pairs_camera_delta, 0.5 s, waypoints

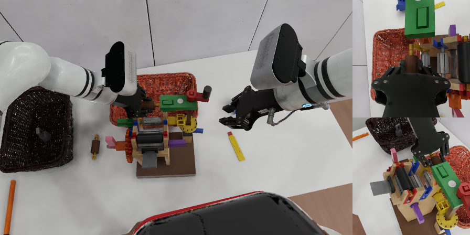R 111 -6 510, -51 23 83, 31 -85 42, 25. L -79 -33 638, 49 15 86, 5 98 -20, 26. Camera 792, 0 -45 -89

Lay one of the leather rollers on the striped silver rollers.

R: position x=+0 y=+0 z=+0 grip=+1 | L: position x=+8 y=+0 z=-2 rotation rx=+0.3 ry=+0.6 rz=+0.2 grip=-26
